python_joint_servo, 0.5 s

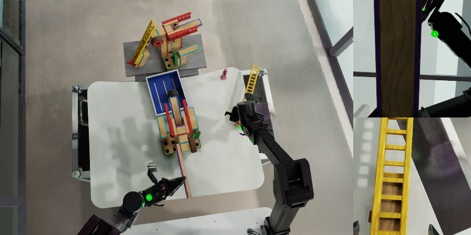R joints 3 113 68 -15 15 28, 460 -308 72, 48 -24 -84, -44 -90 0, 56. L joints -40 99 16 82 30 -91, 220 -8 195, 34 -94 -1, 4 0 100, 31. Camera 150 25 1200, 29 -4 -96, -13 -99 0
right.servo_j([0.049, 1.975, 1.187, -0.254, 0.266, 0.484])
right.gripper.move(0.056)
left.servo_j([-0.705, 1.729, 0.284, 1.435, 0.521, -1.582])
left.gripper.move(0.031)

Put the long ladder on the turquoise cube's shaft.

right.servo_j([0.032, 2.070, 1.223, -0.172, 0.246, 0.467])
right.gripper.move(0.051)
left.gripper.move(0.015)
